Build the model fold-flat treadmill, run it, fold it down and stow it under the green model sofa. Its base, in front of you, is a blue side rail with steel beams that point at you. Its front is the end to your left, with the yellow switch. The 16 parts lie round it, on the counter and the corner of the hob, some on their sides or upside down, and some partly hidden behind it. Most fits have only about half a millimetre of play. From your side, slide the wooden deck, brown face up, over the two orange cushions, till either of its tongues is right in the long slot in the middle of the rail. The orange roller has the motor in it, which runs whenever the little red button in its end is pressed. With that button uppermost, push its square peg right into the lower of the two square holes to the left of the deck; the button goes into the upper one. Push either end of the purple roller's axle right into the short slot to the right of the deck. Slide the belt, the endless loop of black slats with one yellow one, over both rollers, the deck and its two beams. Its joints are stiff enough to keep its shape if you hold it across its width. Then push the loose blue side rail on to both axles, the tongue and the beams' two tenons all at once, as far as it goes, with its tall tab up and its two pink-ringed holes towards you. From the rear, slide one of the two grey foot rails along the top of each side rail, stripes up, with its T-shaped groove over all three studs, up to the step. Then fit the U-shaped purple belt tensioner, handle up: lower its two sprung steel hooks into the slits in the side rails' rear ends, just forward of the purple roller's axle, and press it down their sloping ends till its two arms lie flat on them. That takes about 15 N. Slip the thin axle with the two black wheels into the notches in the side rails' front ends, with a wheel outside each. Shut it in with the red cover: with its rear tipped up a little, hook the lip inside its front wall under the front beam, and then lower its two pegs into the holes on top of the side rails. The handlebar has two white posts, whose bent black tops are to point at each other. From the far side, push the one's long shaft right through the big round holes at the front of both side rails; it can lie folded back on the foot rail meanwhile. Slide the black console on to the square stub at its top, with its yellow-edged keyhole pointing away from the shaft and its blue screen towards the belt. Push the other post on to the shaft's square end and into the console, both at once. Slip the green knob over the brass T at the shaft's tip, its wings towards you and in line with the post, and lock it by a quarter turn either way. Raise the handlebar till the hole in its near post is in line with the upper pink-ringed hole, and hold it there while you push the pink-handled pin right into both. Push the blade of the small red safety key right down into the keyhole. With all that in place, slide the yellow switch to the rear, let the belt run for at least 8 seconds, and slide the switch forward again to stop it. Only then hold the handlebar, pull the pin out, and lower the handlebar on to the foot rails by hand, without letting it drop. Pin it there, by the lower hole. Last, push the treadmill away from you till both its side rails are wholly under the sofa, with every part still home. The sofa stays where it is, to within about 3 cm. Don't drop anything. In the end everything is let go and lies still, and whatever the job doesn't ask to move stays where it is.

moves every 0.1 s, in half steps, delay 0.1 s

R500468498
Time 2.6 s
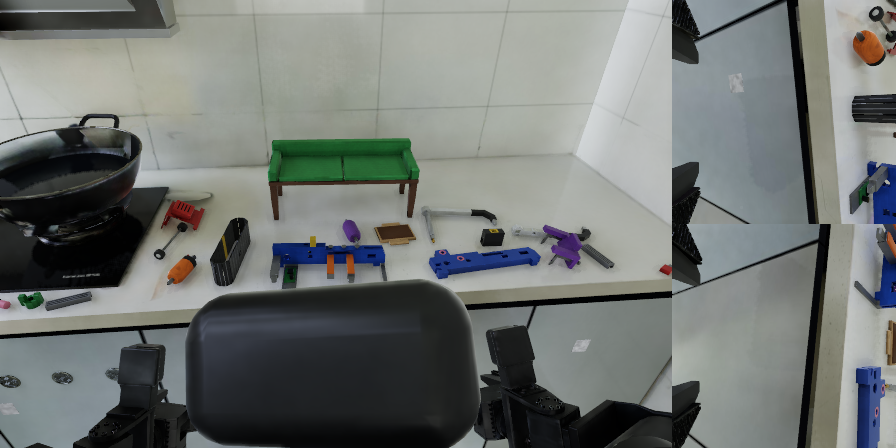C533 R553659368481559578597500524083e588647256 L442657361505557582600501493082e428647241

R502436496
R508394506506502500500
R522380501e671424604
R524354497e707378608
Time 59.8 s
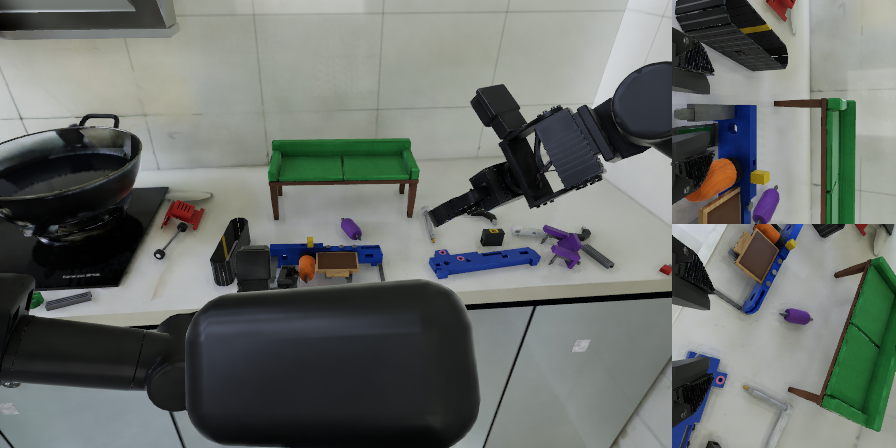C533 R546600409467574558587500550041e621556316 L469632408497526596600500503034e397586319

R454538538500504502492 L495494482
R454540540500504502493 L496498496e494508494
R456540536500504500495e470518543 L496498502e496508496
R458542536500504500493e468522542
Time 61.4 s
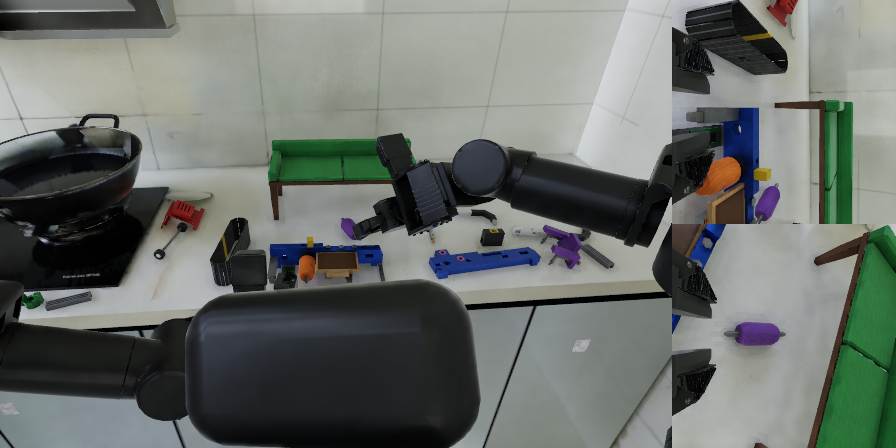C533 R519626434471571564591500541029e598566340 L469631406496526596600500504034e395586317

R493512512
R494512510
R496512508
R496512508
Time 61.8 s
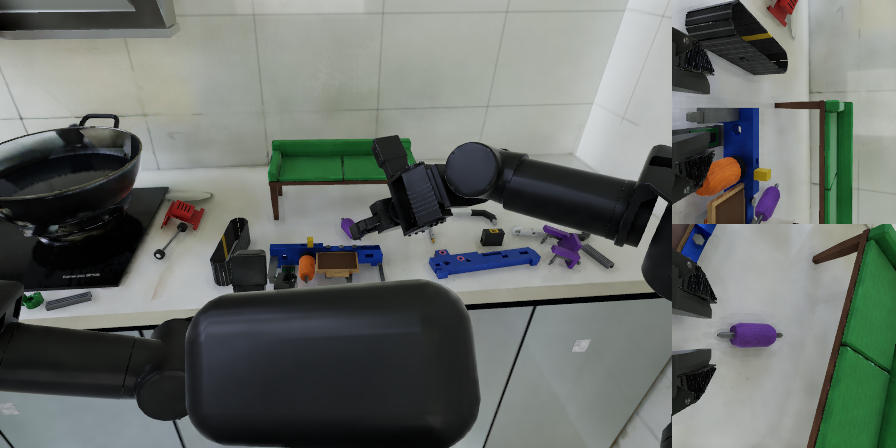C533 R517627436470571564591500541029e596567341 L469631406496526596600500504034e395586317

R498510508
R498508504
R500504502
hold
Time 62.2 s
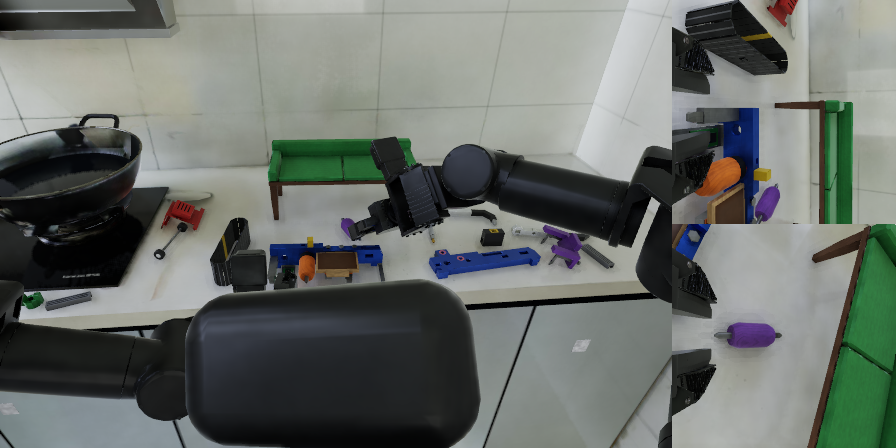C533 R517628437471571564591500541029e594567342 L469631406496526596600500504034e395586317

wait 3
R495518512
R491528522
R493530520
R497522518
R497518518500498500500
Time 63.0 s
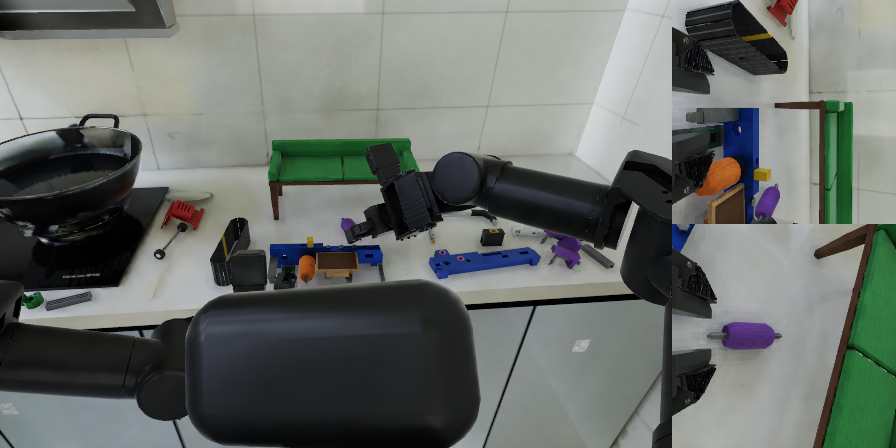C533 R515633441470571564591500542029e591569344 L469631406496526596600500504034e395586317

R495516514
R497514512
R498510508
R498508508
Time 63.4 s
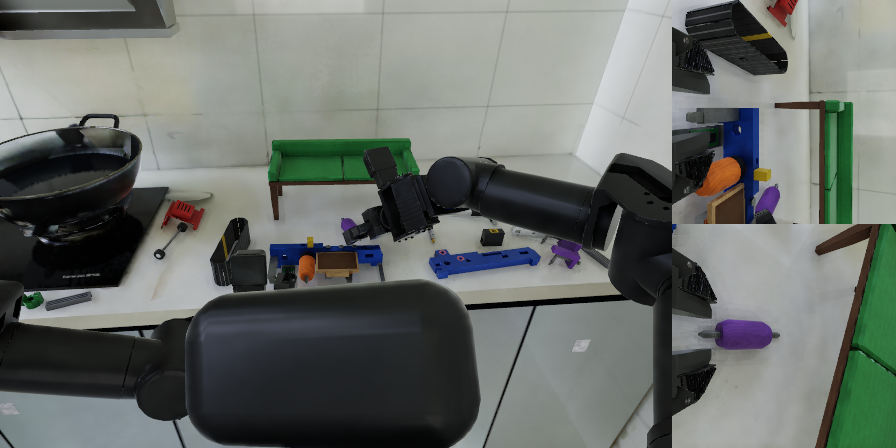C533 R514636443470571564590500543029e589570345 L469631406496526596600500504034e395586317

R498508508
R496510508
R498510508
R500506504500502500472
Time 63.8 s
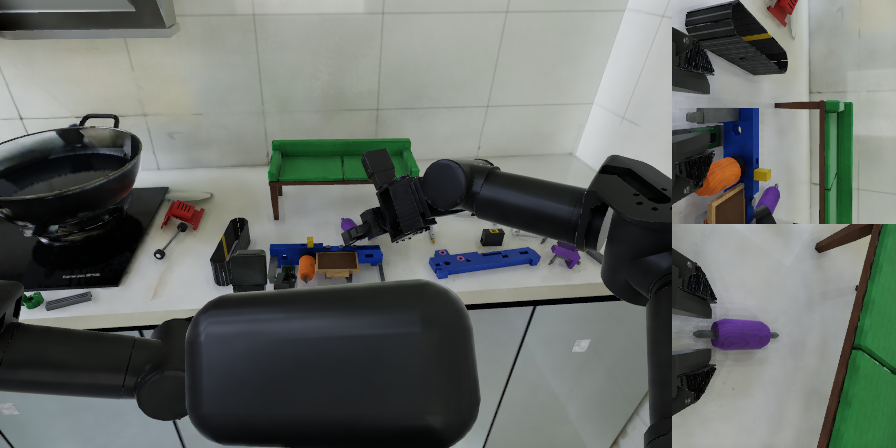C533 R513637445470571564590500543029e587571345 L469631406496526596600500504034e395586317

R502502502500502500472
R500500500500500500480
R498500500500500500494
R498500500500500500493
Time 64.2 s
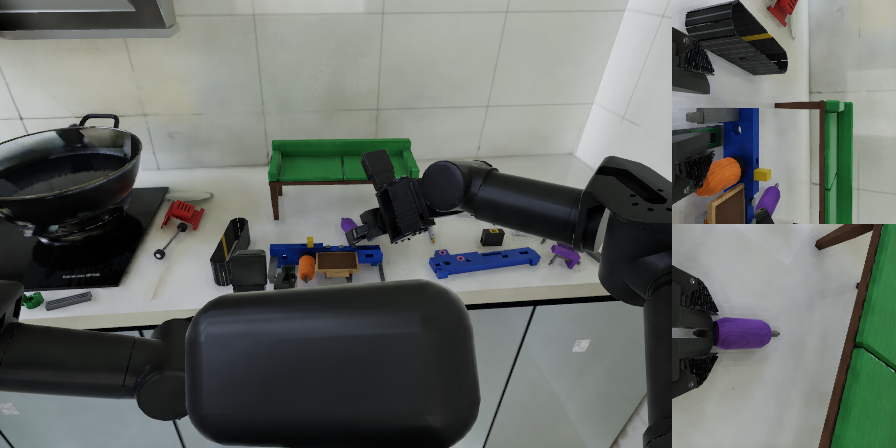C533 R513638445470571564591500542008e587570345 L469631406496526596600500504034e395586317

R498500500500500500493
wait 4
R500472498
R500444498
R500408490500506504493
R503390480500510508493
R502400452502512510493
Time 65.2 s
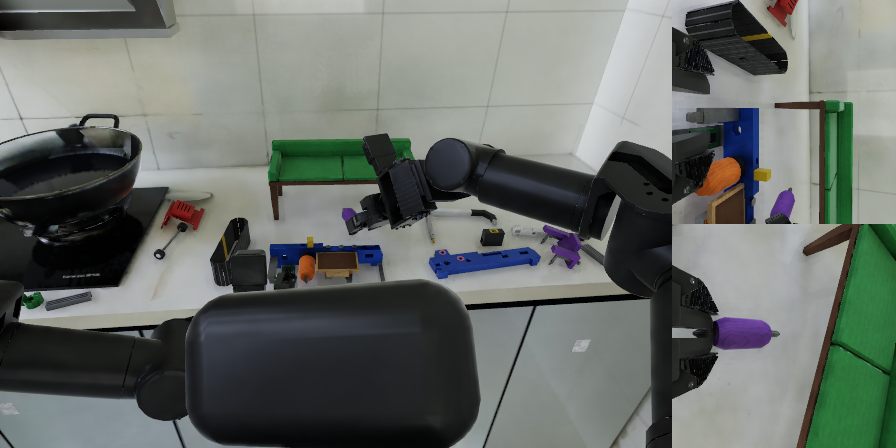C533 R514624442472572564593503538008e590567344 L469631406496526596600500504034e395586317

R501414428501516512493e559500473
R498448420500512510493e557516475
R494468422500508510493
R498482426498508508493
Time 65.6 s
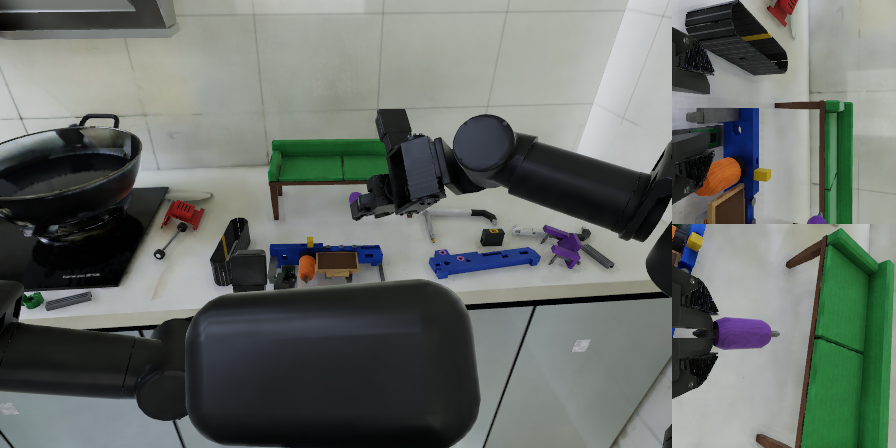C533 R516613428474570566596510527008e600566339 L469631406496526596600500504034e395586317

R500490426500510508493
R500498426500510508493
R500508422498508508493
R499516428500508508493e533538478
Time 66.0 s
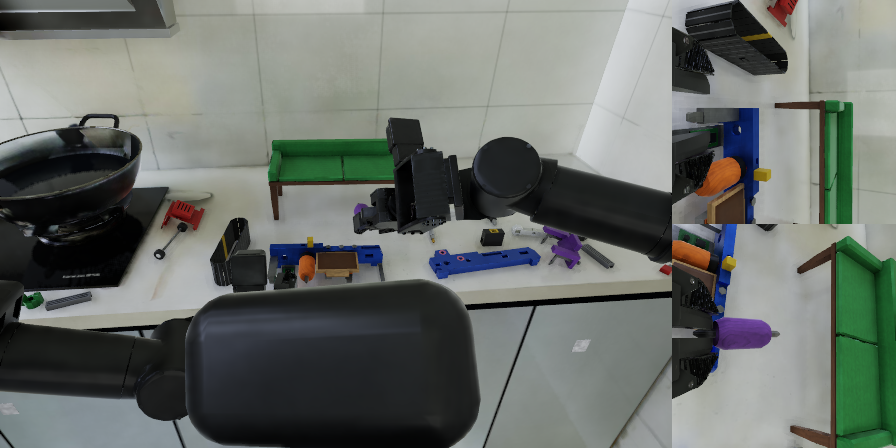C533 R517612414476570567597515518008e608570334 L469631406496526596600500504034e395586317

R499526430500510510493e531544479
R499534430498510510493
R501544444498510508493
R500552458500510508493
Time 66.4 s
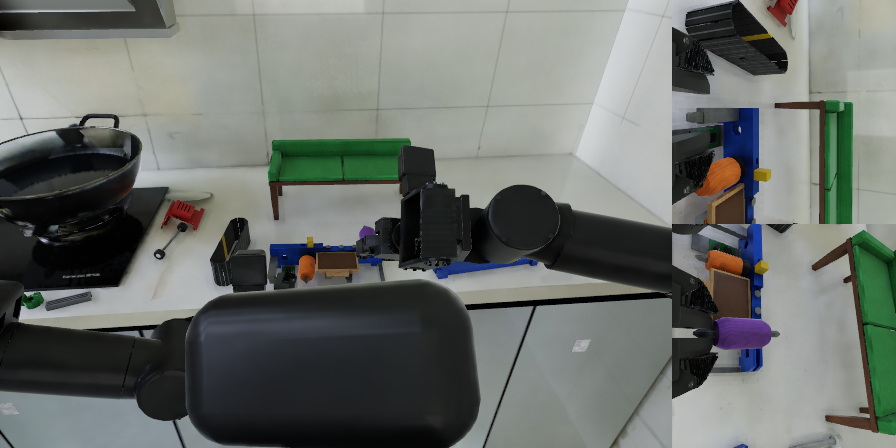C533 R518618402478569569597521510008e613577330 L469631406496526596600500504034e395586317

R502556464498510508493
R499542474496506506493
R498532490498504502493
R500528502
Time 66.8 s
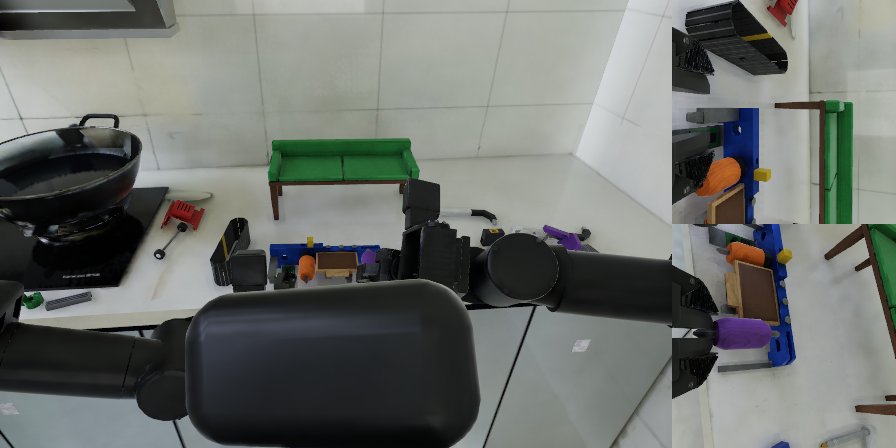C533 R518627398479569570597525504008e614582329 L469631406496526596600500504034e395586317

R500530500
R500524502500502502493
R500518504
R500510502
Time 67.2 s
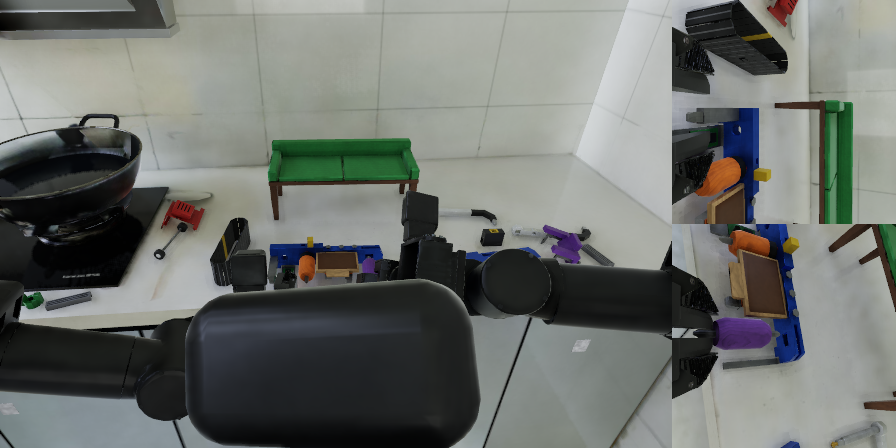C533 R518632398479569570597526503008e614584329 L469631406496526596600500504034e395586317

R500506506
R500506510
R500508510
R502508510
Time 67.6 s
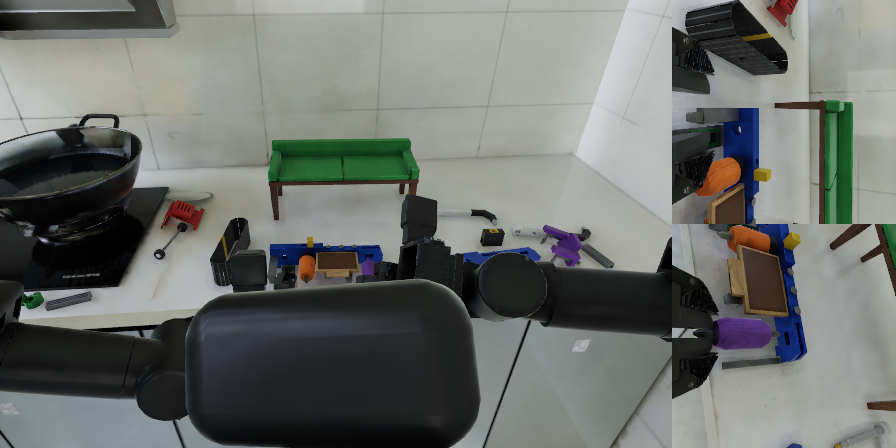C533 R518634399480569570597526503008e613585329 L469631406496526596600500504034e395586317

R500506508
R500502504
hold
hold
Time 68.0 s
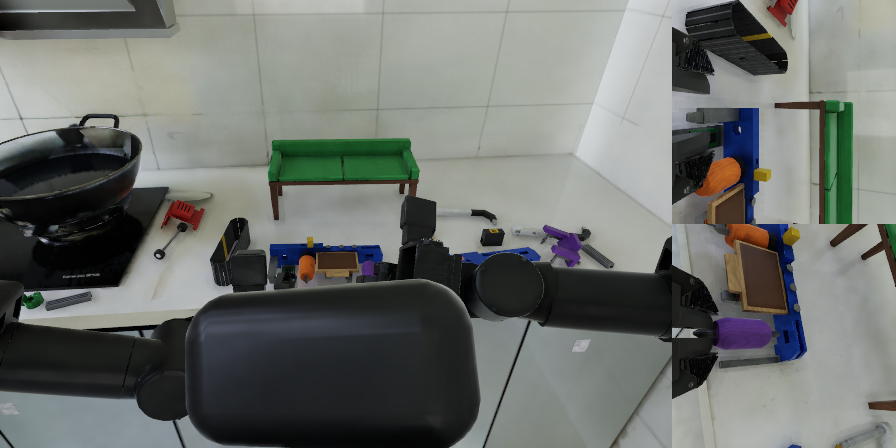C533 R518635400480569570597526503008e613585329 L469631406496526596600500504034e395586317

hold
R502500504
R504500506498498500493
R506500510
R505496516
R501494514
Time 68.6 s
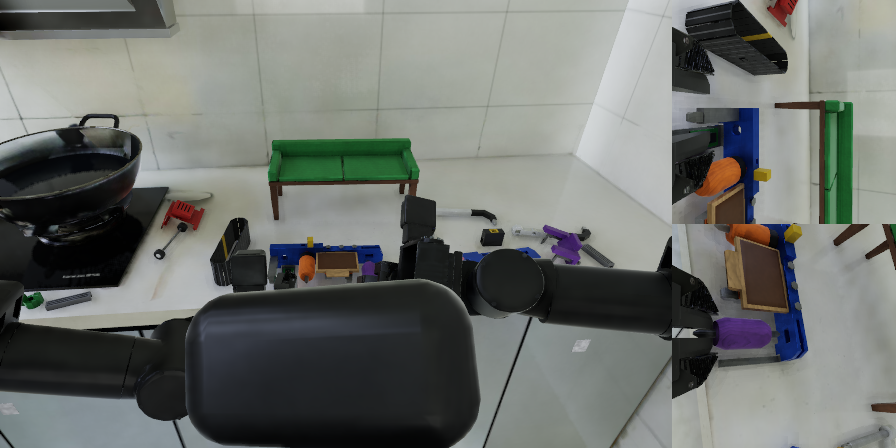C533 R519636402479570568597526503008e613585330 L469631406496526596600500504034e395586317

R499494512
R497494514
R499494514
R501492514
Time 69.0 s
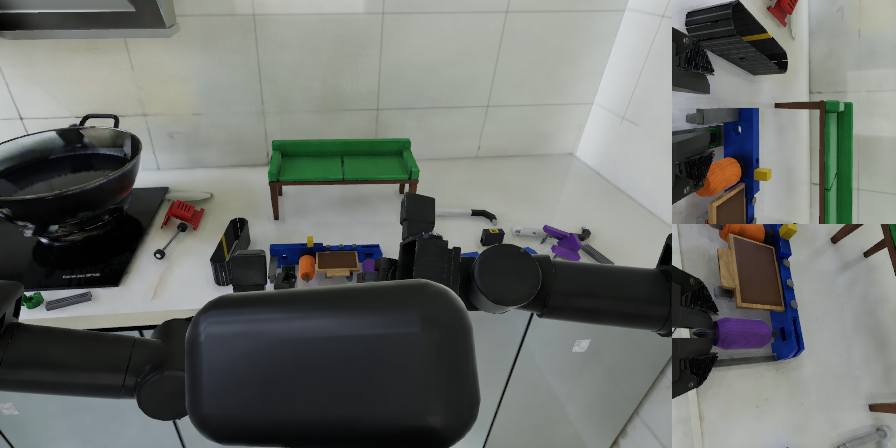C533 R519636404479570568597526503008e613584330 L469631406496526596600500504034e395586317

R501492516
R499494516
R499494514
R499494514
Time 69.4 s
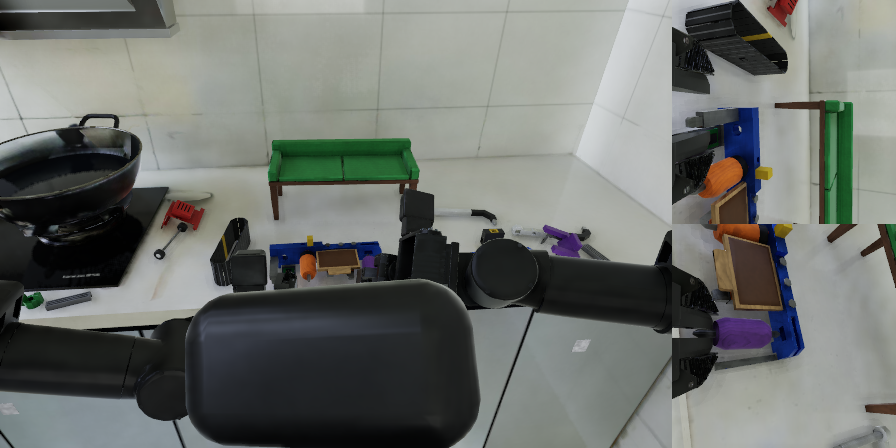C533 R519636406479570568597526503008e612584331 L469631406496526596600500504034e395586317

R501494514
R502494510
R500494506
R500494504
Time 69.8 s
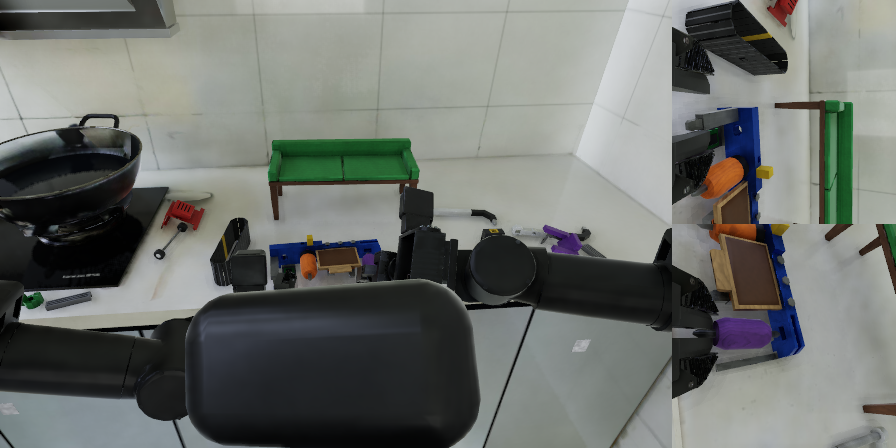C533 R519636407479570568597526503008e612584331 L469631406496526596600500504034e395586317

R500494502
R500494502
R500494502
R500494502
R500494502
R500494502
R500496502
hold
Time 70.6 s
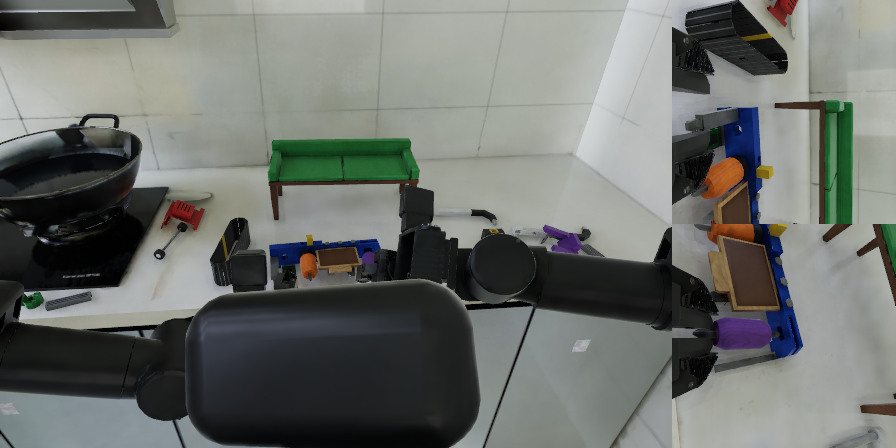C533 R519635408479569569597526503008e612584331 L469631406496526596600500504034e395586317

hold
hold
R502500494500496500493
R504500490500492500493
R508500492500490500493
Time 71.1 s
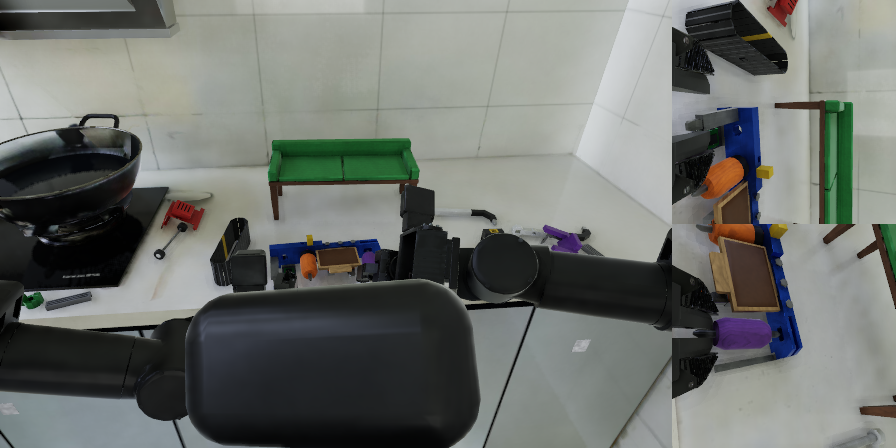C533 R519635407477569568596526506008e613583330 L469631406496526596600500504034e395586317

R506502494500488500493
R508500492500490500493
R508500490500492500493
R504500492
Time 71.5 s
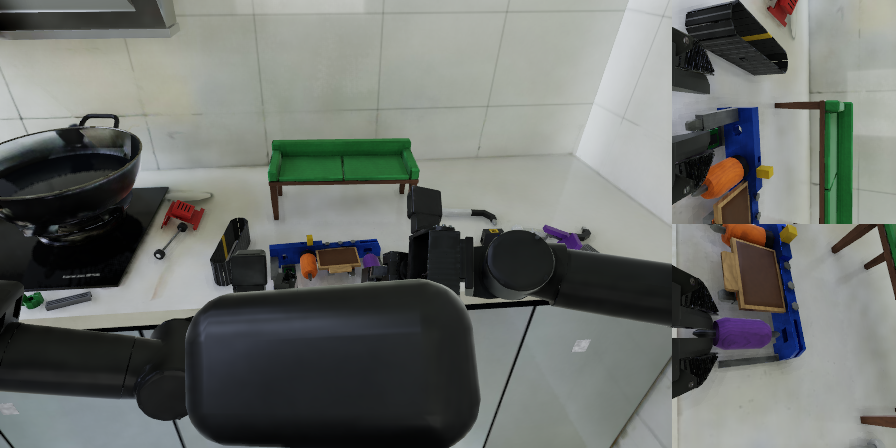C533 R521635406472569567596526513008e616582327 L469631406496526596600500504034e395586317

R500500498
R498500506
R498500506
hold
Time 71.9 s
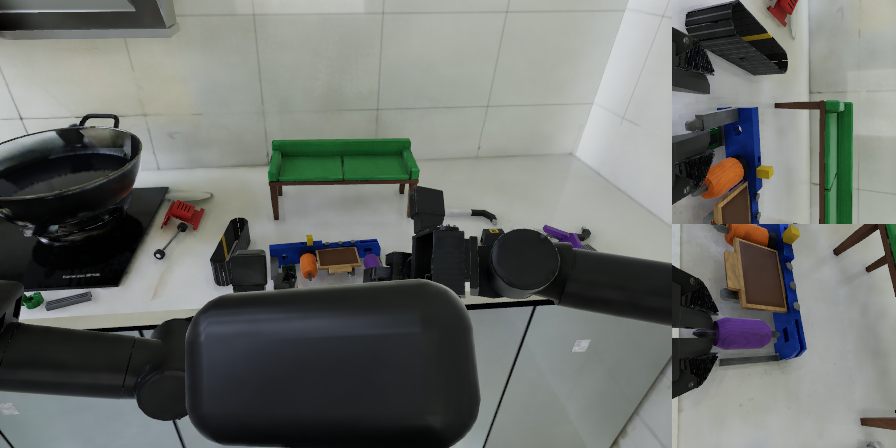C533 R521635406472569566596526514008e616582327 L468631406496526596600500504034e395586317

hold
hold
R498502504
R498500510
R500500510
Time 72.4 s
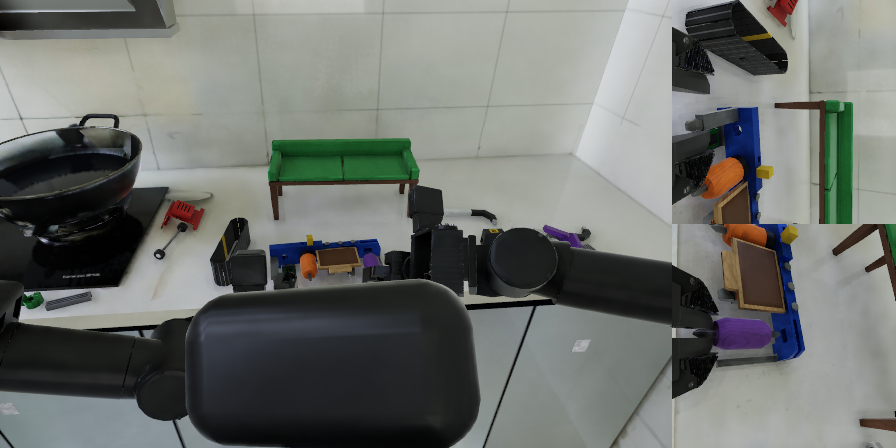C533 R520635407471569566596526514008e616582327 L468631406496526596600500504034e395586317

R499500512
R499500512
R499500512
R499500512
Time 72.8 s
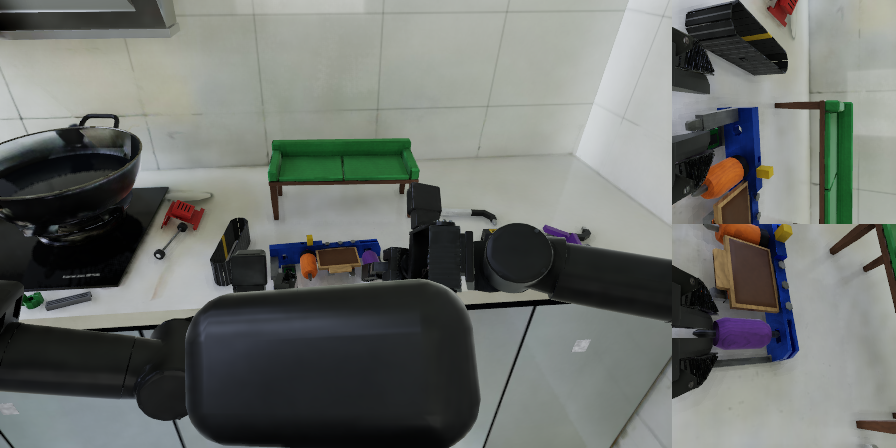C533 R520634409471569566595526514008e615582328 L468631406496526596600500504034e395586317

R499500512
R500500510
R500500510
R497500512
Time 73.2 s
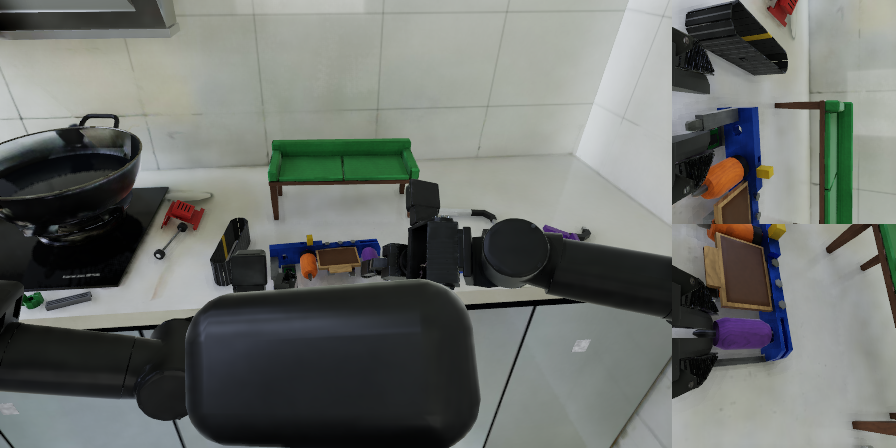C533 R520634411472569566596526514008e614582329 L468631406496526596600500504034e395586317

R497500512
R500500506
hold
hold
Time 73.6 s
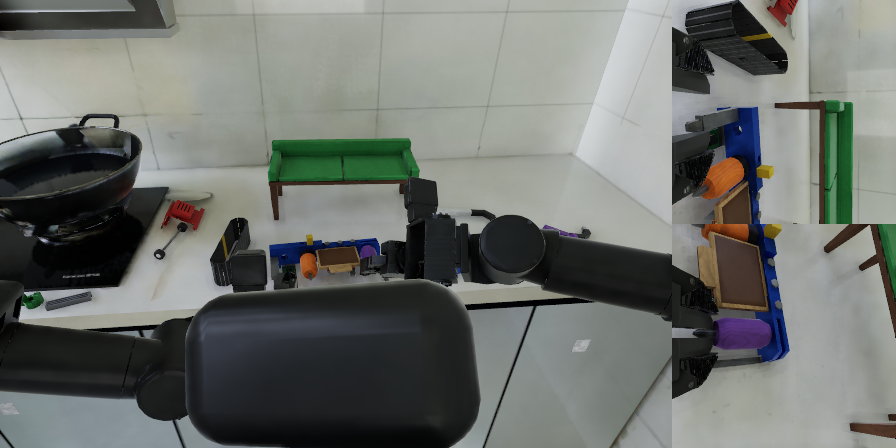C533 R520634413471569566596526514008e613582330 L468631406496526596600500504034e395586317

hold
R500500500500500500514
R500500500500500500513
R500502500500500500511
R500502500500500500505
hold
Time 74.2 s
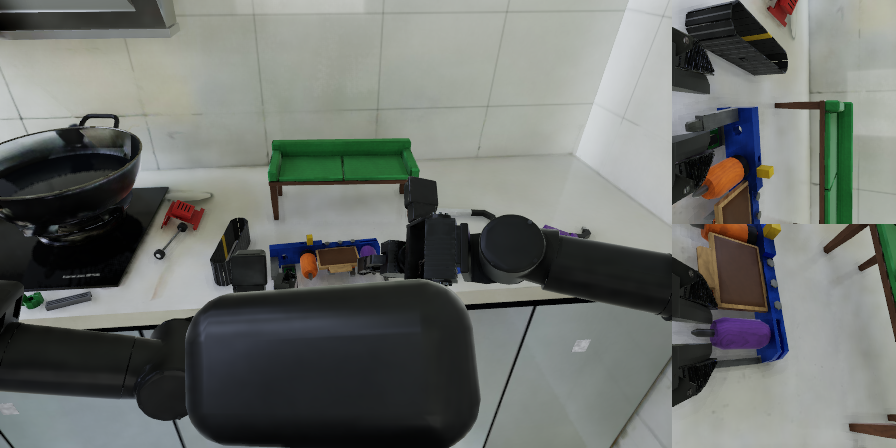C533 R520634413471569566595526514019e613582330 L468631406496526596600500504034e395586317

hold
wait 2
R504492490 L517482483492500500510
R507482480 L534464466482500499510
R505482482 L537458474488502497508
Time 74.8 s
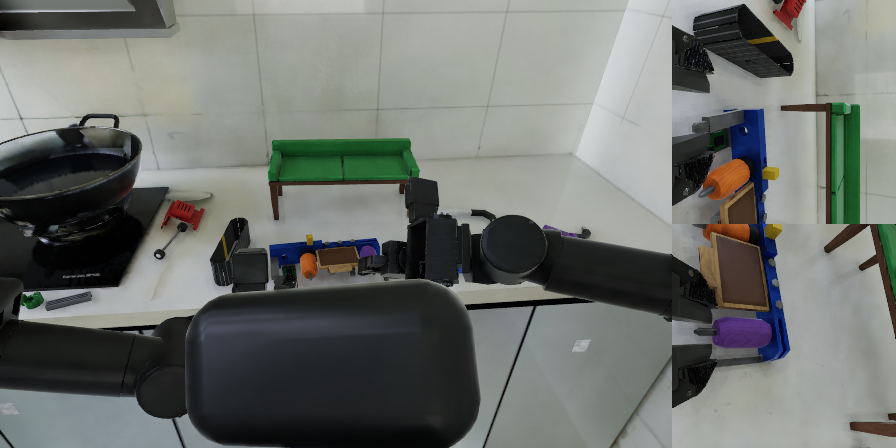C533 R521633411472569566596526513020e614581329 L470630402495533594600501505041e396584318

R501476480 L545464480490502498513
R505472470 L555478477484502499511
R505468470 L567470477486504497508
R516462469502492496500 L567474481488502497513
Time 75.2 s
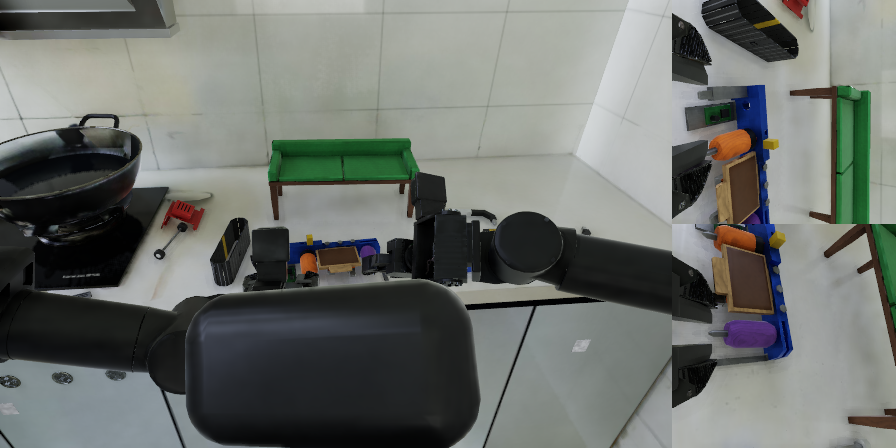C533 R522628406472569566596526514020e617579326 L480625398496542590600500505053e401578323

R526456467502484492500 L573480482484502499511
R527454473502484492500 L567482487486502499508
R537456480502482490500 L560486497486502497500
R549456482503480488500 L556498501484502497500
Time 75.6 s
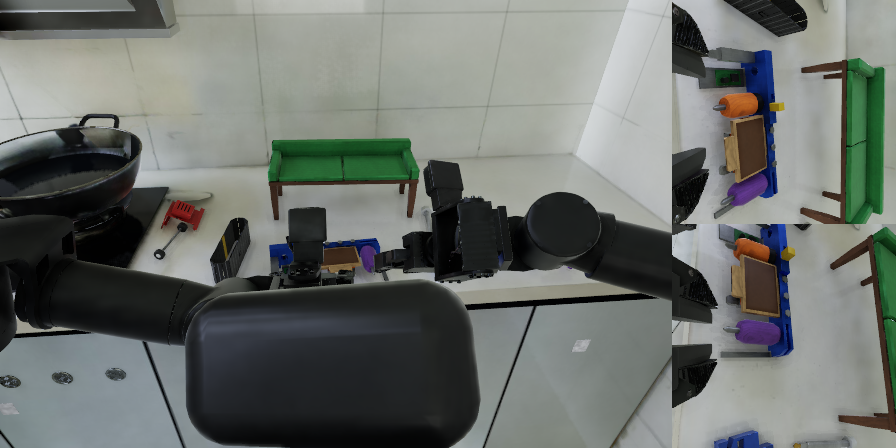C533 R527621400468571563595520526020e622575320 L492623395497553585600500504063e410574330

R559454491503482488500 L556498505484502499500
R558456495503482488500 L540502510490500500500e541466518
R562458499503482488500 L525504517494500498500e529464511
R564458503502484490500 L513510519494500500500
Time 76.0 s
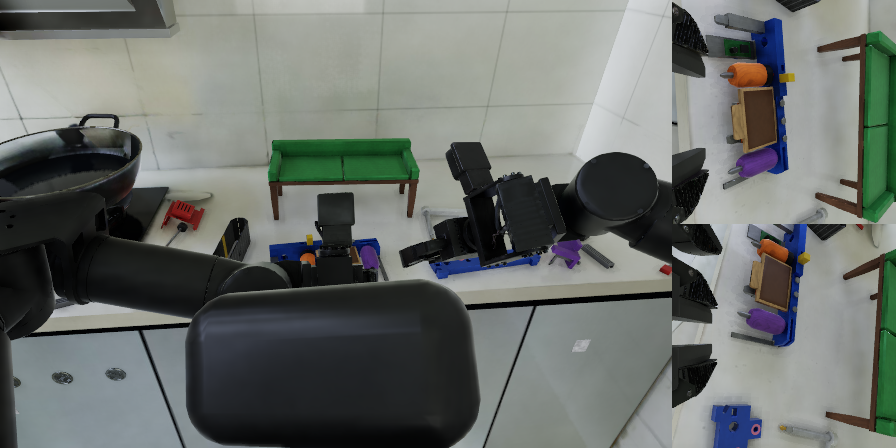C533 R539614398466573558591512539020e625571314 L501624397498560580600499503063e417571333

R566458503502484490500e509496484 L508506510
R568460503502484490500e504496490 L504500502
R562464503500486492500 Le510468498
R540476504500492494500 Le512462499
